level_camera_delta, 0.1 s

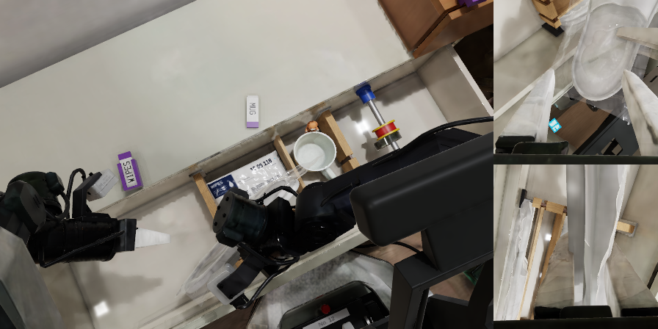R -16 693 -15, -41 91 -7, -68 -25 69, 21. L -154 637 -4, 65 76 -1, 76 -64 11, 58. Camera 762, 0 98 19, 100 0 0

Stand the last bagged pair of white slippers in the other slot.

R516511511500510491479 L492508517504495514498
